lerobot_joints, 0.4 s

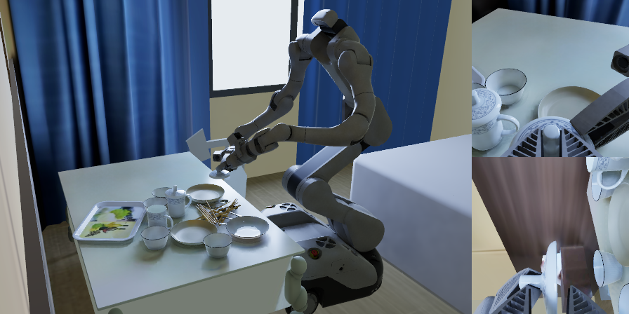R joints -51 -18 -5 -61 70 -51 49, 478 -34 202, 56 83 -1, -4 2 -100, 34. L joints 42 40 26 -105 -16 31 -44, 502 4 226, 31 -75 -59, -92 -40 3, 15. Camera 1076 1743 947, -33 -88 -34, -94 35 0
{"right_j1.pos": -50.8, "right_j2.pos": -18.5, "right_j3.pos": -5.4, "right_j4.pos": -60.6, "right_j5.pos": 70.5, "right_j6.pos": -50.9, "right_j7.pos": 48.9, "right_grip.pos": 29, "left_j1.pos": 41.6, "left_j2.pos": 39.8, "left_j3.pos": 26.5, "left_j4.pos": -104.5, "left_j5.pos": -16.3, "left_j6.pos": 31.2, "left_j7.pos": -44.2, "left_grip.pos": 13}

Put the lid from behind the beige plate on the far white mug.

{"right_j1.pos": -55.5, "right_j2.pos": -22.8, "right_j3.pos": -3.1, "right_j4.pos": -64.0, "right_j5.pos": 71.3, "right_j6.pos": -52.7, "right_j7.pos": 51.9, "right_grip.pos": 64, "left_j1.pos": 41.6, "left_j2.pos": 39.8, "left_j3.pos": 26.5, "left_j4.pos": -104.5, "left_j5.pos": -16.3, "left_j6.pos": 31.2, "left_j7.pos": -44.2, "left_grip.pos": 0}
